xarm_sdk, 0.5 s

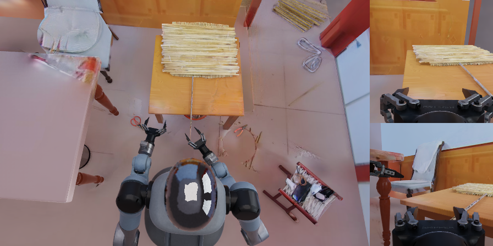R 367 -1 501, 78 62 -1, 62 -78 0, 70. L 419 203 560, 95 -15 -28, -15 -99 1, 104. Camera 48 17 1706, 29 2 -96, 6 -100 0
right.set_servo_cartesian([366.7, -0.7, 501.3, 171.8, -89.6, 46.5])
right.set_gripper_position(575)
left.set_servo_cartesian([419.3, 203.2, 559.6, 177.3, -73.9, -6.2])
left.set_gripper_position(850)

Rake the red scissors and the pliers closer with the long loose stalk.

right.set_servo_cartesian([363.8, 8.1, 496.4, 89.3, -89.5, 130.2])
